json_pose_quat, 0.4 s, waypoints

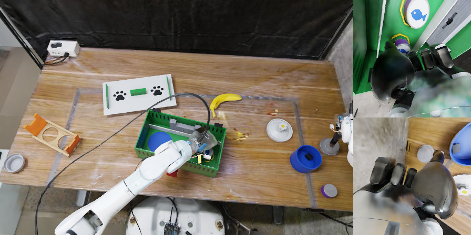R 527 -612 119, -27 -29 -92, -85 52 8, 77, tips -38 -118 241, -35 -209 242, -7 -144 142, 13 -146 137, 32 -150 128. L 473 -111 36, 1 -1 -100, 86 -51 1, 47, tips -37 141 234, -38 201 235, -12 153 144, 5 159 133, 24 162 123. Camera 111 -8 1038, 46 2 -89, 5 -100 0
{"right": {"position": [0.527, -0.612, 0.119], "rotation": [0.192, 0.487, -0.850, 0.063], "gripper": 0.077, "thumb": [-0.038, -0.118, 0.241], "index": [-0.035, -0.209, 0.242], "middle": [-0.007, -0.144, 0.142], "ring": [0.013, -0.146, 0.137], "little": [0.032, -0.150, 0.128]}, "left": {"position": [0.473, -0.111, 0.036], "rotation": [0.006, 0.868, 0.497, 0.002], "gripper": 0.047, "thumb": [-0.037, 0.141, 0.234], "index": [-0.038, 0.201, 0.235], "middle": [-0.012, 0.153, 0.144], "ring": [0.005, 0.159, 0.133], "little": [0.024, 0.162, 0.123]}}

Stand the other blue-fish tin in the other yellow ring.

{"right": {"position": [0.526, -0.635, 0.097], "rotation": [0.215, 0.482, -0.841, 0.116], "gripper": 0.080}, "left": {"rotation": [0.006, 0.868, 0.497, 0.003], "gripper": 0.000, "thumb": [-0.037, 0.140, 0.234], "index": [-0.038, 0.200, 0.235]}}
